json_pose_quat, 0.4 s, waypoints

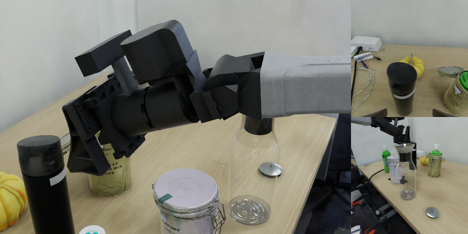R 537 76 212, 91 1 -41, 2 -100 1, 74. Camera 201 494 555, 38 -79 -48, -90 -43 0
{"arm": {"position": [0.537, 0.076, 0.212], "rotation": [0.001, 0.841, 0.011, 0.541], "gripper": 0.074}}

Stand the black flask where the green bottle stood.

{"arm": {"position": [0.553, 0.093, 0.202], "rotation": [0.000, 0.843, 0.006, 0.538]}}
